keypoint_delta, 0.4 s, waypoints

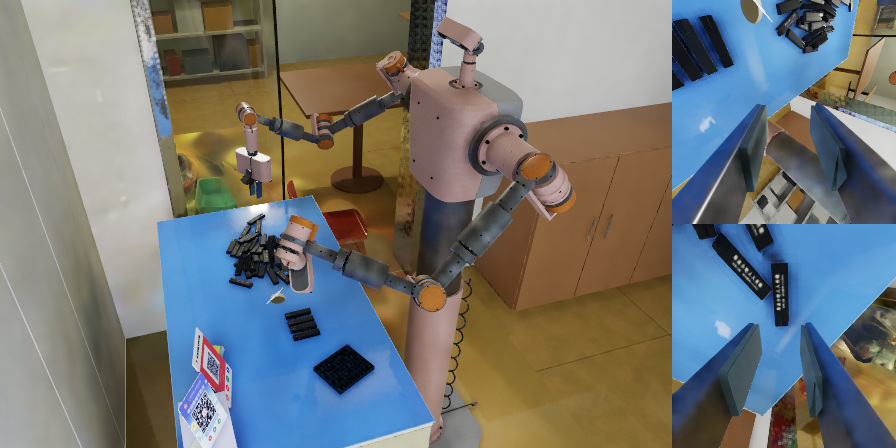R -292 1030 1704, -1 100 -1, -79 0 61, 25. L -74 923 1143, 10 69 72, -10 -71 70, 29. Camera 1141, 0 56 83, 100 0 0

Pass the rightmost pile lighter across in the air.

R502587491497500504504500497 L500500500500497503501503497
